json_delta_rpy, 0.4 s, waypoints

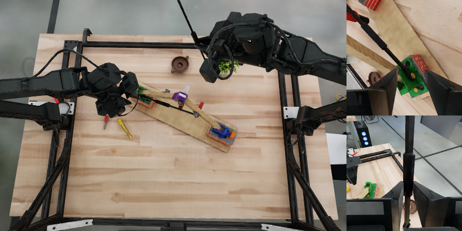R 172 -56 339, 44 76 -48, 88 -46 8, 13. L 67 164 139, 4 -59 -81, -40 73 -55, 36. Camera -170 12 913, 23 1 -97, 2 -100 0

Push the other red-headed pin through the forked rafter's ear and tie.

{"right": {"rotation": {"roll": 0.1, "pitch": 0.0, "yaw": 0.1}, "grip": 0.00}, "left": {"position": {"x": -23.1, "y": 86.1, "z": -69.8}, "rotation": {"roll": 24.7, "pitch": 2.8, "yaw": -20.3}, "grip": 0.46}}
